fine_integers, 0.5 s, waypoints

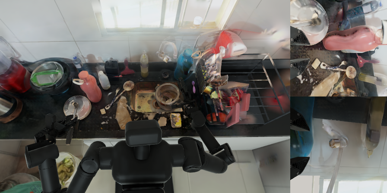R 553 -276 187, 95 26 18, -20 6 98, 56. L 263 433 203, 73 -33 -59, -39 -92 2, 30. Camera -101 -14 1185, 46 -1 -89, -2 -100 0
55267,-27591,18719,8696,12880,14128,5601,26321,43305,20341,25890,-5159,12989,3036

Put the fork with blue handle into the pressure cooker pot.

48902,-29994,20338,12512,12813,14996,5622,26318,43287,20332,25891,-5159,12988,3026
